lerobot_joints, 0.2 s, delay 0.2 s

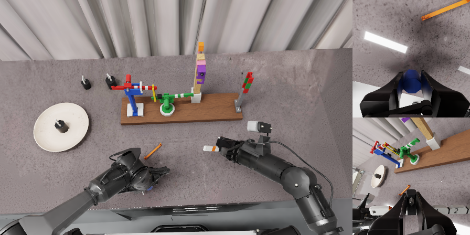R joints 16 54 -46 44 39 -5, 254 -129 188, 62 60 -52, 18 -74 -64, 14. L joints -46 81 -58 -1 66 -68, 173 99 44, 4 -6 -100, 36 -93 7, 27. Camera 2 9 852, 45 -1 -89, -3 -100 0
{"right_j1.pos": 15.9, "right_j2.pos": 53.5, "right_j3.pos": -45.8, "right_j4.pos": 44.3, "right_j5.pos": 39.0, "right_j6.pos": -4.5, "right_grip.pos": 14, "left_j1.pos": -45.7, "left_j2.pos": 81.0, "left_j3.pos": -57.9, "left_j4.pos": -1.0, "left_j5.pos": 66.0, "left_j6.pos": -68.4, "left_grip.pos": 27}

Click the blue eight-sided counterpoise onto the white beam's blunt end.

{"right_j1.pos": 15.9, "right_j2.pos": 53.5, "right_j3.pos": -45.8, "right_j4.pos": 44.3, "right_j5.pos": 39.0, "right_j6.pos": -4.5, "right_grip.pos": 0, "left_j1.pos": -45.9, "left_j2.pos": 80.6, "left_j3.pos": -58.9, "left_j4.pos": -0.8, "left_j5.pos": 66.7, "left_j6.pos": -68.5, "left_grip.pos": 0}
